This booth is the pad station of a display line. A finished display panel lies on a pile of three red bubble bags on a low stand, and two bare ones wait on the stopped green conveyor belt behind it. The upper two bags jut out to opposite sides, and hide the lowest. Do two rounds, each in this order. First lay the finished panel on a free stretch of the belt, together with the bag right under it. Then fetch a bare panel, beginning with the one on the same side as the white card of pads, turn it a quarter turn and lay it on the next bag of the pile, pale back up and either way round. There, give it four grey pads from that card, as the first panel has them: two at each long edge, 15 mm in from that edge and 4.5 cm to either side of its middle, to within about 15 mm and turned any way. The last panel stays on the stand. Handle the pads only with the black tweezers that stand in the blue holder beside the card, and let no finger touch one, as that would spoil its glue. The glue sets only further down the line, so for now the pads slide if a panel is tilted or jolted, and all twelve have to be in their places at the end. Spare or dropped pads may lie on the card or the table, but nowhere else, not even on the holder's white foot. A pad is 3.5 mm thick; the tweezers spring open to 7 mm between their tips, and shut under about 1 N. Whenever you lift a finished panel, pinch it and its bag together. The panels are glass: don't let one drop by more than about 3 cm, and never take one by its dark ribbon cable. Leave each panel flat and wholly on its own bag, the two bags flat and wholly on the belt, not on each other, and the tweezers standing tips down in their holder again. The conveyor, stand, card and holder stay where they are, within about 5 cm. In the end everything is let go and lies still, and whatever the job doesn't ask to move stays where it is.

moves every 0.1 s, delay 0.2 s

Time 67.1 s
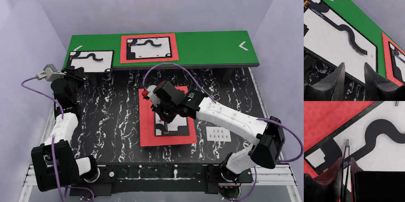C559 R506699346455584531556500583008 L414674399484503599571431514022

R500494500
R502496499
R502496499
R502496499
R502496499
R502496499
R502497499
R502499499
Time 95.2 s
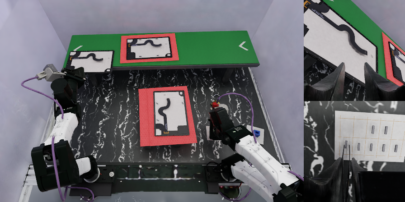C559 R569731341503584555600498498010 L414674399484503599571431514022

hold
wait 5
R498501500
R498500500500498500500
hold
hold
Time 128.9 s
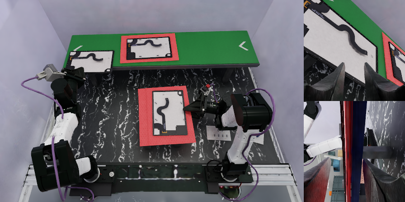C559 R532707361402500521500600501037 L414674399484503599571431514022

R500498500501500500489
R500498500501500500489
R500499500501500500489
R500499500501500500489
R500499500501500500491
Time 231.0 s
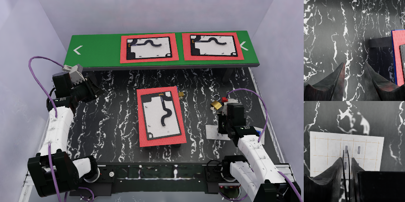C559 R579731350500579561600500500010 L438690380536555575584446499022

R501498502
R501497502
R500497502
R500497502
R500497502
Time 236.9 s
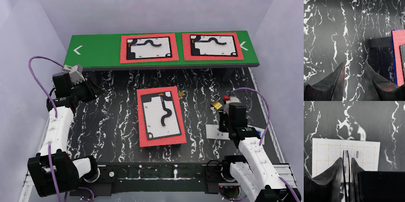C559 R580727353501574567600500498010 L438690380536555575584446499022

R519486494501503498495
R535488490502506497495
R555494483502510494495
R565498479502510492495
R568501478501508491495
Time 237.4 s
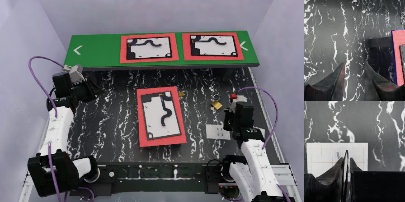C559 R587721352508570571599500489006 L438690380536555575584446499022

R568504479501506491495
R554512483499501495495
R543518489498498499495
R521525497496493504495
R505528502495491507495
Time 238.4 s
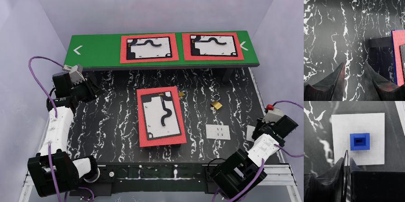C559 R619729341523575562594501465006 L438690380536555575584446499022

R497503503501495500495
R496504503500495500495
R496503503501495500495
R497503502500496500495
R497503501
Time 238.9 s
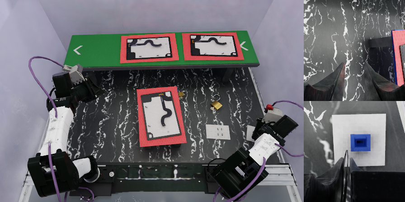C559 R619729341521575562594501467006 L438690380536555575584446499022

R497503500
R497503499
R498503499
R498503499
R498503499
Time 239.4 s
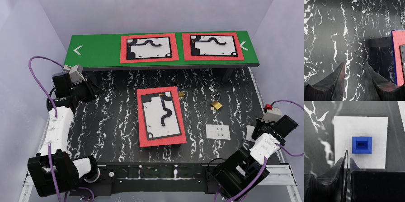C559 R619729342520575563595500470006 L438690380536555575584446499022

R498503499
R498503499
R499502499
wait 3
R499503499499501501495
R499506500498500502495
R498507500498500503495
R499507500498500503495
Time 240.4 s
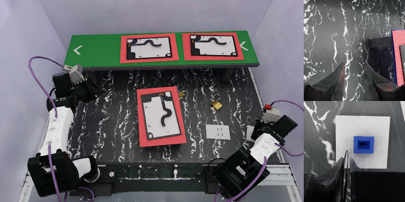C559 R618730342519575563596501471006 L438690380536555575584446499022

R500505501
R500502501
hold
hold
hold
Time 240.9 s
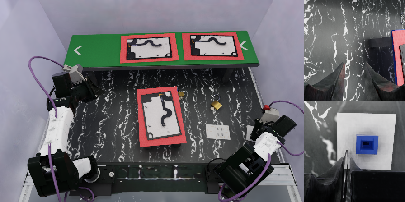C559 R618732342516577562596503471006 L438690380536555575584446499022

R500500501500500500514
R500500501500499499500
hold
R500500499499500500492
R501500499499500500491
R501500499499500500493
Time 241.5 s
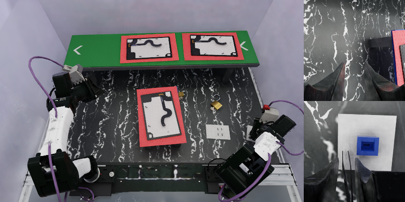C559 R618732342516577562596502472018 L438690380536555575584446499022

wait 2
R502496500501500498500
R502493501502500497500
R504486502504500494500
R506479503506500491500
R488476504508497491500
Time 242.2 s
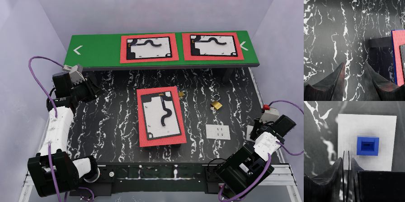C559 R618732342517576562596502472010 L438690380536555575584446499022

R470477505508494493500
R442485504506489498500
R424496501503487504500
R419507496498488508500
R422513492495491509500
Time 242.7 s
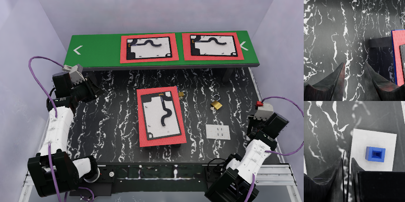C559 R609722347518565574598492483010 L438690380536555575584446499022

R450522488488499508500
R476530485483506506500
R501527486484513503500
R508523489486512501500
R506513493493508500500
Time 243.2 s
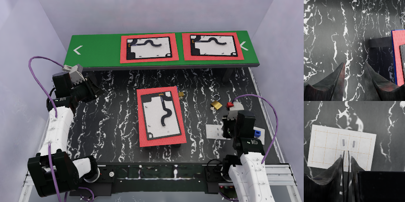C559 R582725346497570571600499505010 L438690380536555575584446499022

R505507496497505500500
R504504497499504500500
R503503498499503500500
R503503498499503500500
R503502498499503500500
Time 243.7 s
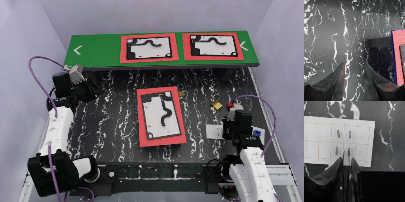C559 R583729344501576565600500499010 L438690380536555575584446499022

R503502498
R503502498
R502502498
hold
hold
hold
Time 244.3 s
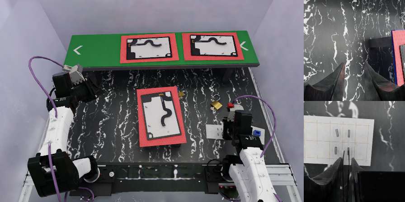C559 R584730344502577564600500497010 L438690380536555575584446499022

hold
R501502500499501500500
R502505499497501500500
R502506499496501500500
R502505500497501500500
R501503501
R500500502
R500499502
R500499503
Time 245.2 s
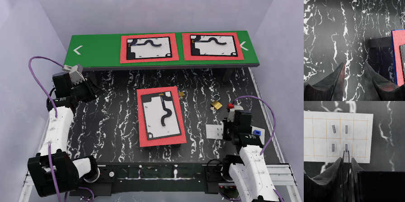C559 R584732343502579561600500495010 L438690380536555575584446499022

R500499503
R500499503
R500499503
R500499502
hold
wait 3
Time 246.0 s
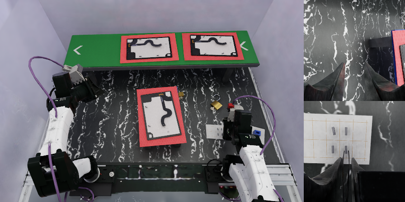C559 R584732343503579562600500495010 L438690380536555575584446499022

R499502500498500500500
R499505500497499500500
R499506501496499500500
R500505502
R500502502
hold
R499502498
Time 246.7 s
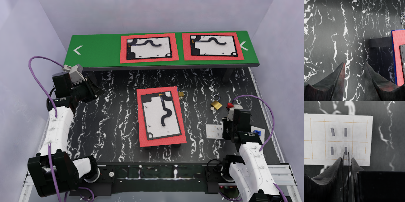C559 R585733344503580560600500495010 L438690380536555575584446499022

R499502498
R499502498
R499501498
R499501497
R499501497
R499501497
R499501498
R499501498
R500501498
R500501498
R500501498498500500491
R499501498498500500491
R499501498499500501493
R499501498499500501493
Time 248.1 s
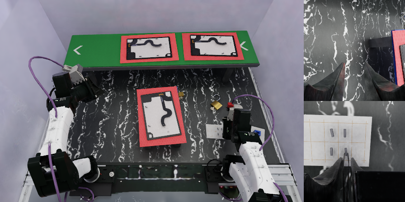C559 R585733344503580560600500495008 L438690380536555575584446499022

R499501498499500501493
R499501498
R499501498
R500497499501500500493
R500494501504500500493
R500482505510500499493
R499471509517500499493
R488450512520495500493
R476432517521491502493
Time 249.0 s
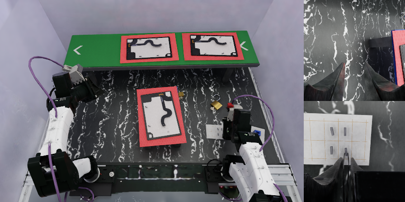C559 R585732343503580560600500495008 L438690380536555575584446499022

R464418517518487504493
R458410517516486505493
R458410514514487506493
R459414511512488506493
R456419513511488506493
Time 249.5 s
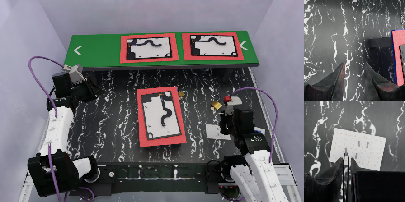C559 R573709347488567573599502514008 L438690380536555575584446499022

R452422516512487506493
R441439525511484504493
R433455533511482503493
R427473541510481502493
R422479548512480503493
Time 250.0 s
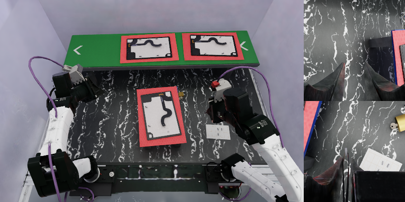C559 R555686349469563572593504536008 L438690380536555575584446499022

R425481550513481505493
R427482549513480506493
R444483540512485506493
R458489532510490505493
R472495524507494503493
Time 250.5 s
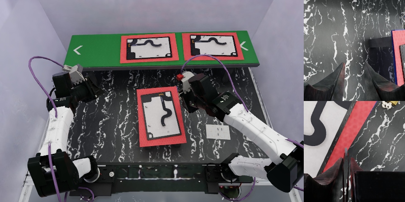C559 R529694362458571556581502559008 L438690380536555575584446499022

R478498521506496502493
R480497520506497503493
R481495520506497503493
R483492518507498504493
R484491517507498504493
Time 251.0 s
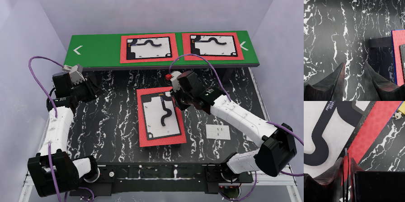C559 R524701366459576550578500563008 L438690380536555575584446499022

R485491515507498505493
R485491515507498505493
R486491514507498505493
R486491514507498505493
R486491514507498505493
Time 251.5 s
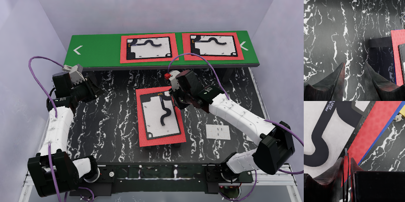C559 R523701367459576550577501563008 L438690380536555575584446499022

R487491514507498505493
R487491514507498505493
R487491514507498505493
R487491514507498505493
R487491514507498505493
R487491514507498505493
R487491514507498505493
R500500500500500500493
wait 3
R500494500502500501493
R501488499503500503493
R502477497506500505493
R503467496509500507493
R499463501511499508493
R492461509513499510493
R485472516511499509493
R480480522510498507493
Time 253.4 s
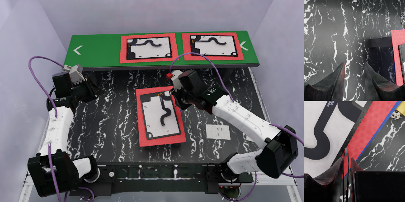C559 R524698365458575551577500563008 L438690380536555575584446499022

R479487523509498506493
R479492523507498505493
R481491520507498505493
R483489518507498505493
R484488517508498505493
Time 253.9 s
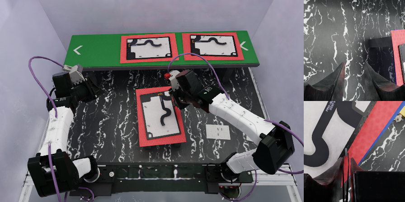C559 R523701367459576550577501564008 L438690380536555575584446499022

R485488516508498505493
R486488514508499505493
R487488514507499505493
R487488513507499505493
R488488512507498505493
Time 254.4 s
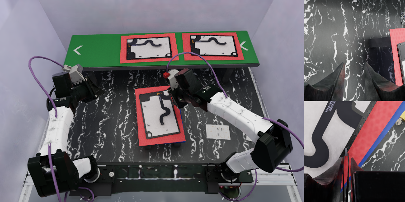C559 R521701368458576550577501564008 L438690380536555575584446499022

R490488510506499504493
R493489507505499504493
R496490504504500503493
R499490503503500502493
R500491501503500502493
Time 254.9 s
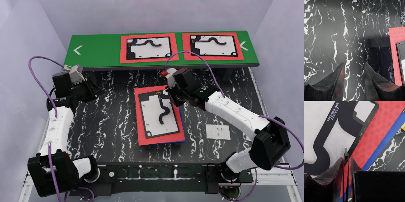C559 R519701371456573552576500565008 L438690380536555575584446499022

R501492500
R501493500
R501493499
R501494499
R501496499
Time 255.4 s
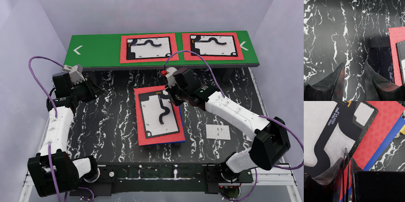C559 R518700372455572553576500565008 L438690380536555575584446499022

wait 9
R499504502
R498507503
R496509505499500499493
R495511506
R496513506
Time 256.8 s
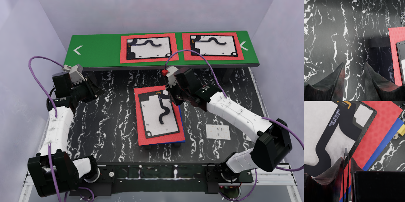C559 R518698372454570554576500565008 L438690380536555575584446499022

R496512506
R497509504
R497507503
R498507503
R498507502
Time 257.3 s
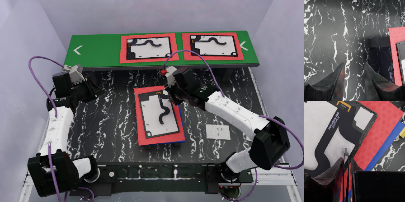C559 R517699373454570554576500565008 L438690380536555575584446499022

R498508502
R499507502
R499504501
hold
hold
R500501500499501500514
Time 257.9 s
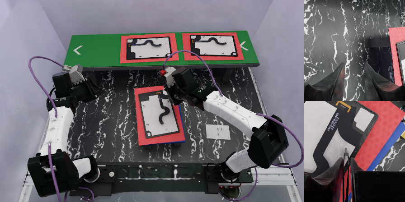C559 R517701373455571554576500565008 L438690380536555575584446499022

hold
hold
R500501499498501500490
R501502499498501500488
R501501499498501500491
R502502499
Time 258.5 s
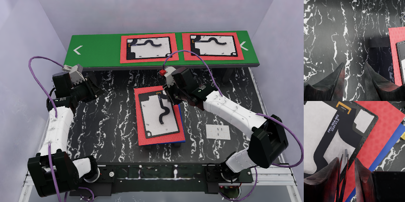C559 R516701374454571554576500565014 L438690380536555575584446499022

R502502499
R502501499
R502501499
R502501499
R502501499
R502501499
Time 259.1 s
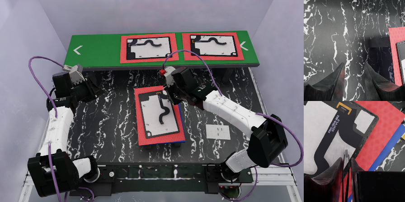C559 R516701374454571554576500565009 L438690380536555575584446499022

R502501499
R502501499
R501501498500499499515
R501501498500499498515
R501501499501499499512
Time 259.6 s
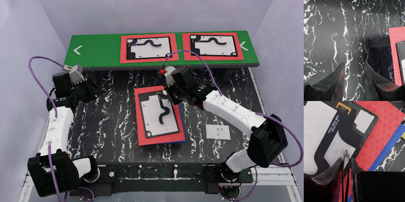C559 R516701374455571554577501564011 L438690380536555575584446499022

hold
hold
hold
R500501500501499500485
R500501500500500500485
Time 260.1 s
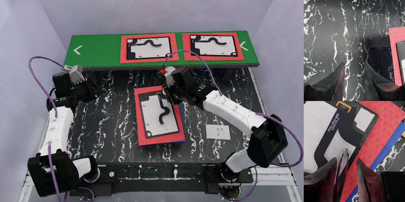C559 R516701373455572553577501564024 L438690380536555575584446499022

R500501500500500500489
hold
hold
hold
R500501500500499500513
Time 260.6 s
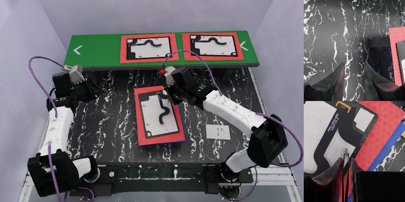C559 R516701373455572553577500564009 L438690380536555575584446499022

R500501500501499500513
R500501500501499500510
hold
R501501499
R502501498
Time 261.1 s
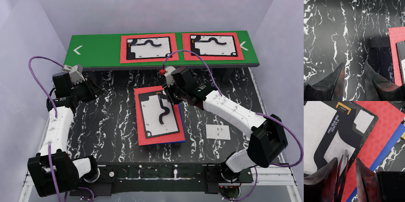C559 R516701374454571554577500564021 L438690380536555575584446499022

R502501498
R502501498
R501501498
R501501499
R501501499
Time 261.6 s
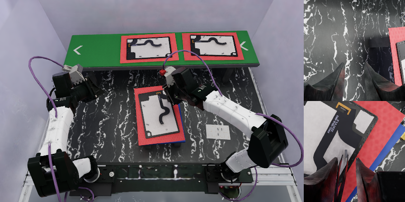C559 R516701374454571554576500565021 L438690380536555575584446499022

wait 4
R501501499499500500488
R501501499499501500488
R500501499499501500491
hold
hold
hold
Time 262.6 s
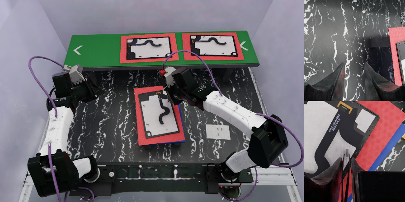C559 R516701373454571553576500565010 L438690380536555575584446499022

R501496500500501501500
R502492499501501501500
R503482497504501503500
R505472495506501505500
R506453493511501510500
R506436494516501514500
R520432491517505515500
R535438486515510514500
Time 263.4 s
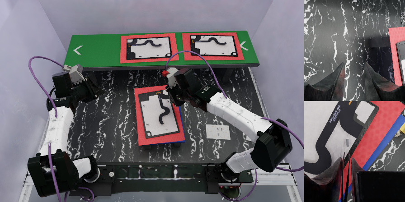C559 R519697370453570554576500565010 L438690380536555575584446499022

R555458480510516509500
R570474478506522506500
R578490478503525504500
R580500478501526503500
R574521484499525501500
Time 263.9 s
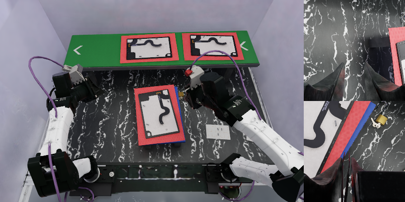C559 R536681361455557569584500555010 L438690380536555575584446499022

R565537489499522500500
R553555496498518499500
R544561501499514499500
R537559507502511499500
R534553513506509498500
